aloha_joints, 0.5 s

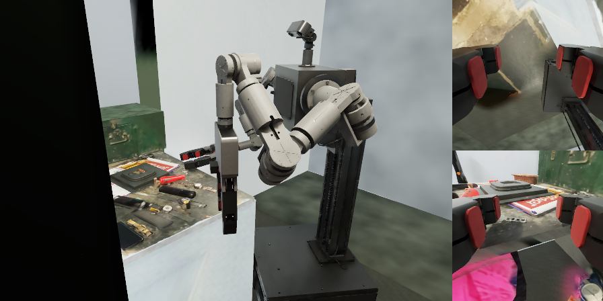R joints -67 44 143 89 -77 -95 -38, 531 -328 36, 97 20 -15, 21 -98 2, 106. L joints -148 -62 126 -112 -73 133 -65, 377 431 149, -1 -1 -100, -2 -100 1, 106. Camera 459 1214 656, -10 -93 -34, -99 10 0
[-2.585, -1.078, 2.193, -1.956, -1.270, 2.325, -1.131, 1.00, -1.163, 0.776, 2.489, 1.550, -1.349, -1.654, -0.666, 1.00]

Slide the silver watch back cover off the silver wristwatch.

[-2.585, -1.078, 2.193, -1.956, -1.270, 2.325, -1.131, 1.00, -1.162, 0.780, 2.495, 1.543, -1.343, -1.655, -0.668, 1.00]
